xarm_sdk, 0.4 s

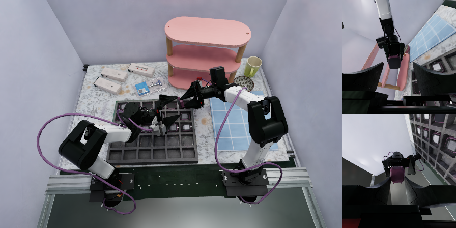R 292 -34 222, -9 98 -19, -42 -21 -88, 40. L 265 -3 216, 9 -99 9, -44 -12 -89, 90. Camera -197 9 938, 51 1 -86, -2 -100 -3
right.set_servo_cartesian([291.7, -34.1, 222.3, -102.2, 25.3, 0.2])
right.set_gripper_position(370)
left.set_servo_cartesian([265.4, -3.2, 216.4, -84.3, -26.7, -177.4])
left.set_gripper_position(842)

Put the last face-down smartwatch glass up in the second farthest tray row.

right.set_servo_cartesian([286.0, -35.9, 230.6, -99.6, 24.5, 3.4])
right.set_gripper_position(273)
left.set_servo_cartesian([279.7, -12.5, 228.1, -81.2, -24.1, -176.2])
left.set_gripper_position(850)
